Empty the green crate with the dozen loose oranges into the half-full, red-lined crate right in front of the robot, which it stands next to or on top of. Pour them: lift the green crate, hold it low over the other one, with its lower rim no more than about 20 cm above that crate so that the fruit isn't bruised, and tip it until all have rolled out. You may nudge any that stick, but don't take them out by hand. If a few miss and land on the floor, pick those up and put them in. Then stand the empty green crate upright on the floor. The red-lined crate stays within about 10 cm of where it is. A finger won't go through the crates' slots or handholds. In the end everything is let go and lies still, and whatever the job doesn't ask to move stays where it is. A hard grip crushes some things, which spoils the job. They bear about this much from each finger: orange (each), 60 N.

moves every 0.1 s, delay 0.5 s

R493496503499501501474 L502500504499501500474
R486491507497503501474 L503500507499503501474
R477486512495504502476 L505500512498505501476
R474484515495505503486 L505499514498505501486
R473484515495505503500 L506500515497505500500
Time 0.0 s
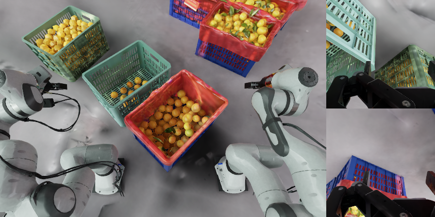C562 R622686383501587549400501501087e604645233 L360687382498587549400500497088e410637241

R472485514494505502500 L506500514497506500500
R472485515494505503500 L505500514498506501500
R472485516495505503500 L505499514498505501500
R472486515495505503500 L506500514498505501500
R470487514494505503500 L506500515497506500500
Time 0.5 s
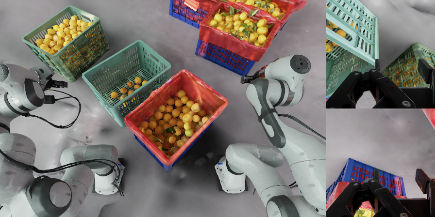C562 R611679388501590543400498508060e604638241 L363687387500589546400498505062e407634246

R471488515494505503500 L506501514497506500500
R472488516494505502500 L505500514498506501500
R471490516495505502500 L506500514498505501500
R470490516495505503500 L505501514498505500500
R471492516494505503500 L505501514497506500500
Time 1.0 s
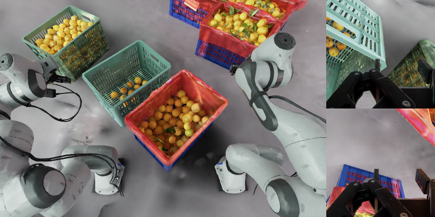C562 R595672395501594533402494518060e602629253 L366687395504591542401497515062e403629254

R471492516494505503500 L506501514497506501500
R470493517495506502500 L506501514497506501500
R470495516495506502500 L506502514498505501500
R470497516494505502500 L505503514498505500500
R471497517494505503500 L506502514498506500500
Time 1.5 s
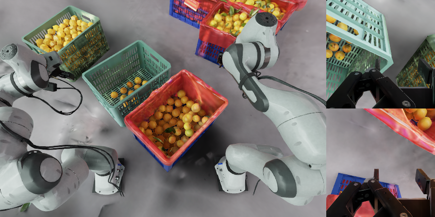C562 R579668402499597524404492527060e600622269 L368688402506592538403496526062e400625262

R471499517495505503500 L505503514497506501500
R470500516495505503500 L505503514497505501500
R470503516495505502500 L506504514497505501500
R470504517494505502500 L505504514498506501500
R471507516494505502500 L505505513498506500500
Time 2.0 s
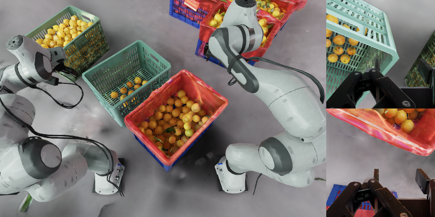C562 R563666410497599514408491537060e599619286 L372689409509594533407496536062e399622272

R471508516495505502500 L505505513498505500500
R472510516495505502500 L505506513497505501500
R472512515495505502500 L506506513497506501500
R474514515495505502500 L506507513497506501500
R475516515495505502500 L504507512498505500500
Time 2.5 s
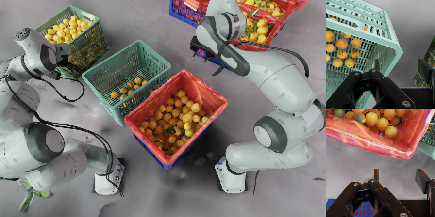C562 R546668417493600505412491547060e598619305 L374692416510596528411496545062e399620282

R475518514495505502500 L505508512498505500500
R476520514495505502500 L504509511498506501500
R478521512495505502500 L504509511497506501500
R478522512495505503500 L505509511497505501500
R480524512495505503500 L504510511497505501500
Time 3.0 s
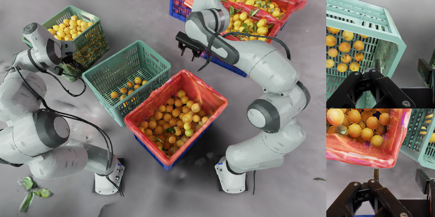C562 R531676424489599496417493556060e596624323 L377696423510597522416496554062e401619293

R480525512495505503500 L504511510498506501500
R481526511495505503500 L503511509498506500500
R482527510495505503500 L503511509498505500500
R490515506497503501500 L502506505498503500500
R491513505498503501500 L502505505499503501500
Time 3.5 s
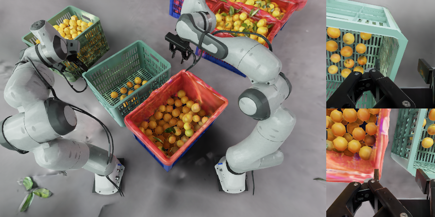C562 R519688430484598488423495564060e593631336 L379701428510598517422497563062e404619302

R491513504498504501500 L502505504499504500500
R490521505497503502500 L502508505498503500500
R495513505 L502505504
R496505503499502501500 L501502502499502500500
R495505502498502501500 L501503501
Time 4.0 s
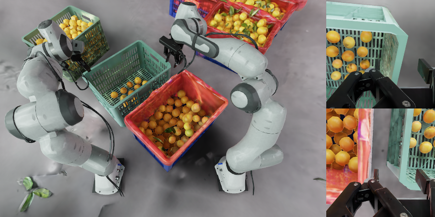C562 R512699433479596482428498569060e591638345 L380705432510599513428498569062e407620310

R495511502 L501504502499502500500
R497510504498501501500 L501504503
R497506502 L501503503
R497505502499502501500 L501502501500501500500
R496506502 L501503502
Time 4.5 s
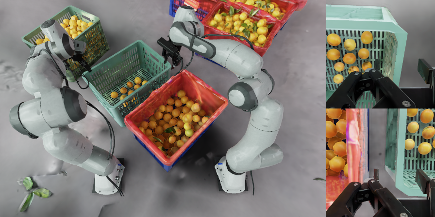C562 R508706434477595479431499572060e589641348 L381708433511599511431500572062e408621313

R497507502 L501503502499502500500
R498504501 L501503502
R499502501
hold
hold
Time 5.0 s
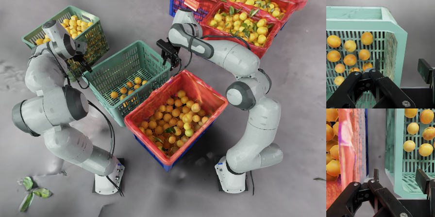C562 R507710436475594477432500574060e589643350 L381710434511599510432500573062e409621315

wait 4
R499502500499501500488 L500502500500500500487
R498505499499501500487 L500505500500500500487
R497506498500500500490 L499507500500500500489
R497506498 L499508501
R498506497 L500507501
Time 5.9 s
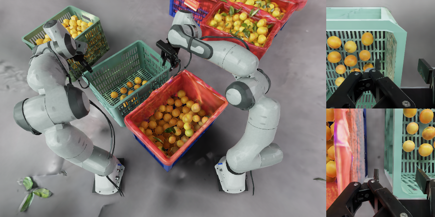C562 R506711436475594477433500574060e588643350 L381711434511599509433501574062e410621316

R499506497 L500507501
R498505497 L499507501
R498505497 L499507501
R498505498 L500507501
R499505498 L500507501
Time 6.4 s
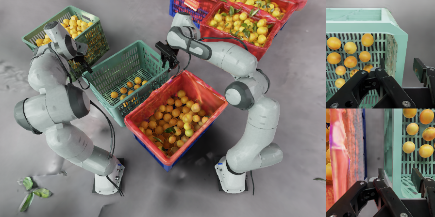C562 R505714435475594477433500574047e588644351 L381713434511599508433501574048e410621317

R498505498 L500508501
R498506497 L500508501
R499506498 L501508501
R499506498 L500507502
R499505498 L500507502
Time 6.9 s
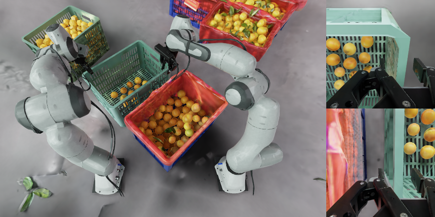C562 R504717434475594477433500574047e588644350 L381716434511599508433501574048e410622318

R499506498 L500508502
R499506498 L501508501
R499506498 L501508501
R498506498 L500507501
R499506498 L500508502
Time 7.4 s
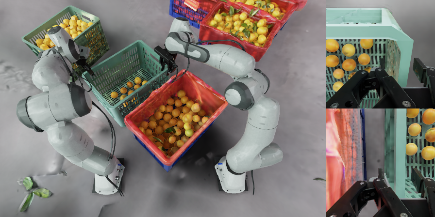C562 R503720433475594477433500574047e588644350 L381720435511599508433501574048e411622319

R499506498 L501508502
R498506498 L501508502
R498506498 L500507501
R498506498 L500507501
R499506499 L501508501
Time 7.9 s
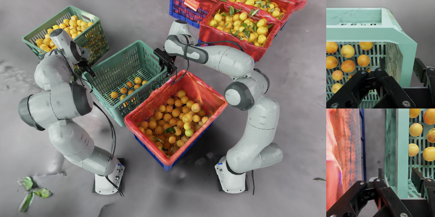C562 R502723432475594477433500574047e587644350 L382723435511599508433501574048e411623321

R499506499 L501508502
R498506498 L500508502
R498506498 L500507501
R498506498 L501508501
R499507499 L501508501
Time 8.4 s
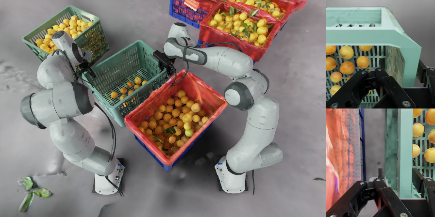C562 R501726431475594477433500574047e587644350 L382726435511599508433501574048e412623322

R498507499 L500508502
R498508498 L500508501
R500500500 L500500500
hold
hold
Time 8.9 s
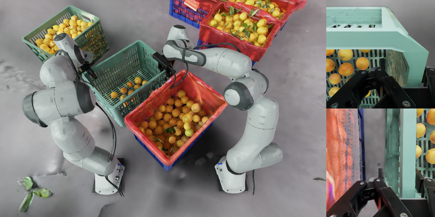C562 R501729431475594477433500574047e587644350 L383730435511599508433501574048e412624323

hold
R500500500500500500460 L500500500500500500460
R500500500500500500460 L500500500500500500460
R500499500500500500460 L500499500500500500460
R500499500500500500464 L500499500500500500465
R500499500500500500474 L501499499499500499475
R499499501500500500483 L503500498499500499484
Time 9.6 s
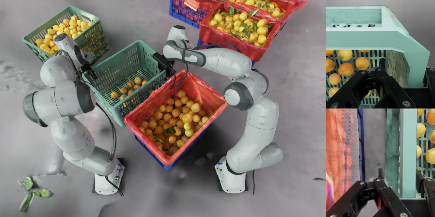C562 R501729431475594477433500574045e587644350 L383730436511599509433501575046e412624324

R499498501500500500483 L503499498499500499484
R499498501500500500483 L503499498499500499484
R499494501 L503494498
R499490500 L503489498
R499482501502500501490 L503479498500501500490
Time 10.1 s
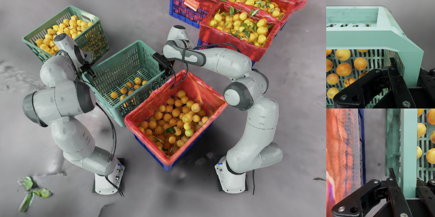C562 R501729431475594477433500574016e587644350 L382730436510599509433500574017e412624324

R498477502503501502490 L502470500502501501490
R498473503504501502490 L502463501503500501490
R498474502504501503490 L502463500503500501490
R498476504505500504490 L503462502504500502490
R499477505506500504490 L504461502505500502490
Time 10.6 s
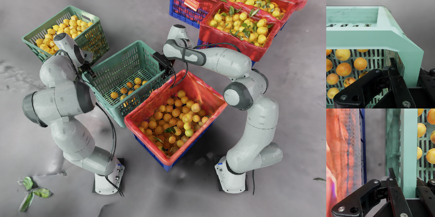C562 R501727431475594476433501574016e587643350 L382727436510599509433500574017e412623322

R500479505506500504490 L505462501505500503490
R500480504506500505490 L505463500505501503490
R501481505507500505490 L506462501506501503490
R501480505507500505490 L507462501507500503490
R502480505508500505490 L507462499507500503490
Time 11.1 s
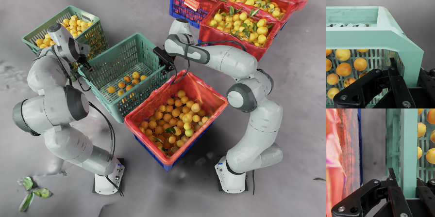C562 R501715432471594483433493574016e589639345 L382710437505599516433492574017e409621313

R502481505507500505490 L508462499507500503490
R502481505507501505490 L508463499507500503490
R502480506507500505490 L508463498506500503490
R502479505507500505490 L508462497506501503490
R502478504508500505490 L509462496507501503490
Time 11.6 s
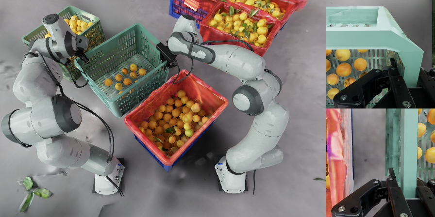C562 R502707434464593492433480572016e592634340 L384692437498597525433480572017e406619303

R503478504508500505490 L510463495507501503490
R504479503508501505490 L511464493507500503490
R504479503507500505490 L511465493507500503490
R504478504508500505490 L512465492507500503490
R505478503508500505490 L512465491507500503490
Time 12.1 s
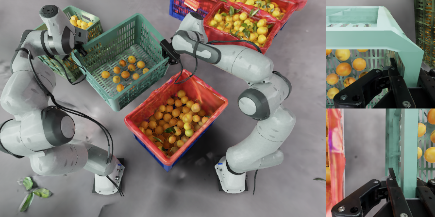C562 R503698436457590501434468568016e594629333 L387675436491593535435468569017e403619293

R505479502508501505490 L513466491507501503490
R505480502509500505490 L514467489508500503490
R506481503509500505490 L514468488508500504490
R507482503509500505490 L516469486508500504490
R507483501509500506490 L517470486508500504490
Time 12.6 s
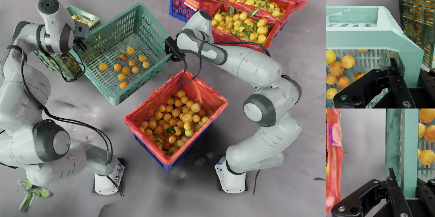C562 R506690436451587511436456563016e596625325 L392658432484588545437456564017e402619283

R507483501509500506490 L517471485508500504490
R507483500509500506490 L518472484508500504490
R508482500509500505490 L518473483508500504490
R508483499509500505490 L519474482508500504490
R508484499508500505490 L518477483508500503490
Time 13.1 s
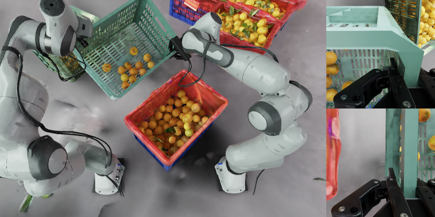C562 R510683436444580520439444556016e597621315 L399644426477580555440443556017e402621274

R506486499507500505490 L516481486507501503490
R505487500506501504490 L513484490505501502490
R502489501504501503490 L508489495503501501490
R502489502504501503490 L507491496503501501490
R502489502504501503490 L508491495503501501490
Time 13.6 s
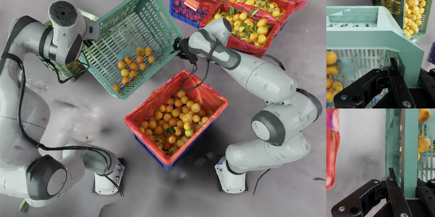C562 R515678435438573528443433547016e597619307 L407632417469570564443432547017e403624264

R503488502505501503490 L509490494504501501490
R501488501504501502490 L507491495503501501490
R501489502504501503490 L506492496503501501490
R501490502503501503490 L506492496503501501490
R501489502503501503490 L507491496503501501490
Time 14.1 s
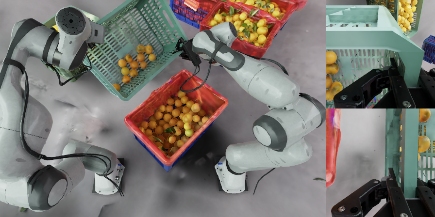C562 R518677434435569531445428543016e598619303 L411628413467566567445428543017e404626260

R501488502503501502490 L506491496
R500489502503501502490 L504493499
R500490502502501502490 L503494500
R499491503 L503495501
R499490503 L503495501
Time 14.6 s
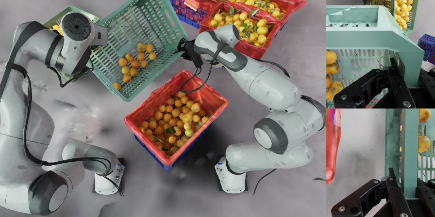C562 R519676434433567533446426540016e598619301 L414626410465563569446426541017e404627257

R499490503 L503495501
R499490503 L503495501
R499492502 L503496501
R499496501 L502499501
R498496501 L502499501
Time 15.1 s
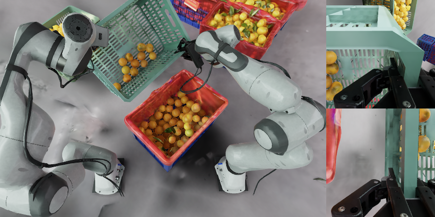C562 R519676433433566533446426540016e598619300 L414625409465563569447426540017e404627256

R498497501 L502499501
R501496499502500502490 L507495495502501502490
R504496497503500503490 L512491489503500503490
R507495493505499504490 L518487481505499504490
R508495491505499505490 L520486477505499505490
R508496491506498505490 L521486476506498505490
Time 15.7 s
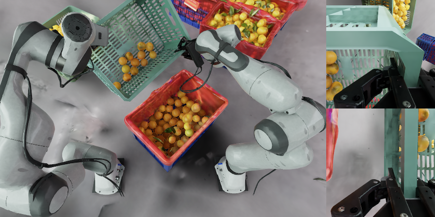C562 R519674434433565535447425539017e598618299 L414624410465562570447425540017e404628256

R507496492506498505490 L521486477506498505490
R506496492506498505490 L521487477506498505490
R506496492506499506490 L521486477506499506490
R505496492507498506490 L521487477506499506490
R505496492507498506490 L521487477506499506490
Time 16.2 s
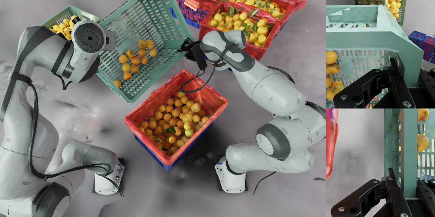C562 R523673432427557539453418533017e599618294 L423617401460554574452419533017e406630251

R504496493507498506490 L521488477507498506490
R504496493507498507490 L521488476507498506490
R501496494508498507490 L520488476508498506490
R500496494508497507490 L519489476508498507490
R500499495508497508490 L520493475508498507490
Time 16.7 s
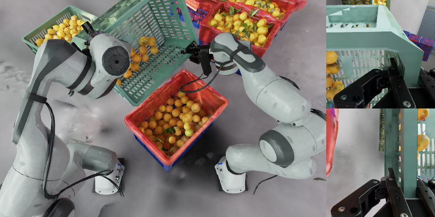C562 R528672429421545542461411522017e600618289 L434610389453541578461411523017e409635244

R500502494508497508490 L521496475508498507490
R499505494508498508490 L520501475508498508490
R499505495509498508490 L519502476509498507490
R499504496509497509490 L520503476509498508490
R499503496509497509490 L520502476509498508490
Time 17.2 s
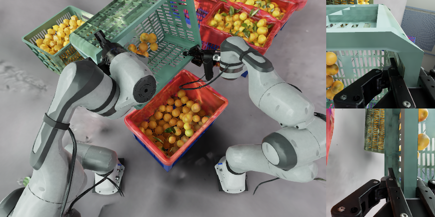C562 R530672427416530545471405509017e601618287 L446605376447525581471405510017e413641237

R499498496509497509490 L519500476509498508490
R498495496509497509490 L519497476509498508490
R498490496509497509490 L520494476509498508490
R499488496509497510490 L521492476509498508490
R499486495509497510490 L521491476509498508490
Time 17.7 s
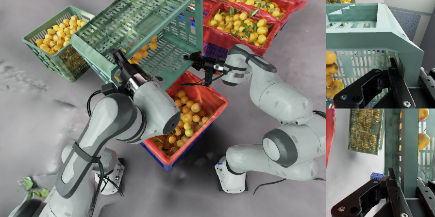C562 R530677426412512546484401495017e603618289 L458607362443505582485401496017e417648230

R499485495509496510490 L522491476509497508490
R500485495509496509490 L521493476509497508490
R501484495510497510490 L522493477509497508490
R501484494509497510490 L521494477509498508490
R500484493509497510490 L521494476509497508490
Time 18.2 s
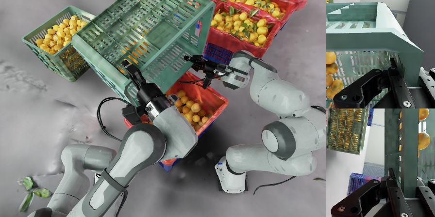C562 R530674425410493544498402480017e603618295 L470605349441485580499402481017e422656224

R501480493509496510490 L521493476510497508490
R502480493509496510490 L522494476510497508490
R501488494505497506490 L511495488506498504490
R501489493504497506490 L509494490505498504490
R501487492505497506490 L509493489505498504490
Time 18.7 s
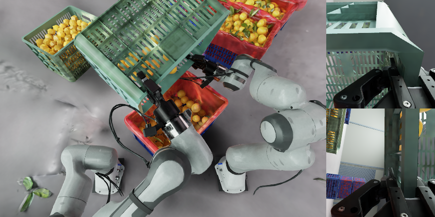C562 R531668424411474538513407466017e604618300 L483604336443465574514407467017e427664221

R501485491506497507490 L513493485506498505490
R501494493503497504490 L505497493503498502490
R501495494502497503490 L502496497503498502490
R501493494503497504490 L502495496503498502490
R501493493503497504490 L504495494504498503490
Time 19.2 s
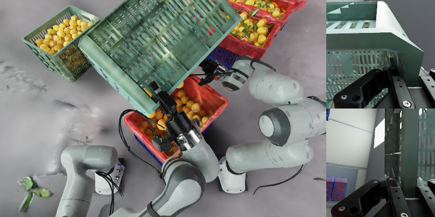C562 R531661423414460532524414455017e604618304 L493602327446450568525413456017e432670219

R501495492502497504490 L502496495503498502490
R501495493502497503490 L501495497503498501490
R501495493502497503490 L501495497502498501490
R501496493502497503490 L502496497503498501490
R501497493502497503490 L501496496503498501490
